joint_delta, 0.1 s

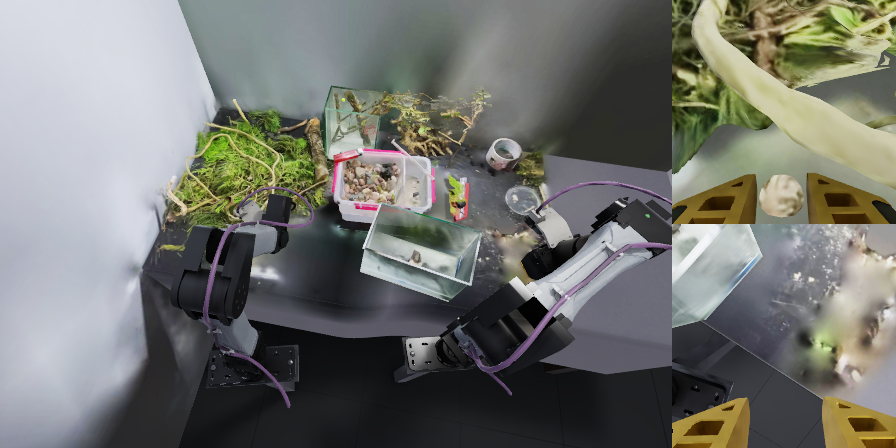R joints -61 75 76 -89 -16 -81, 139 -387 218, 26 9 -96, 35 -94 0, 32. L joints -14 99 41 -7 -30 -47, 343 230 16, 47 39 -79, 64 -77 0, 21. Camera -104 45 891, 47 -3 -88, -7 -100 0

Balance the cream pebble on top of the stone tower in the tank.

R500500500500500500499 L492473502470502505496
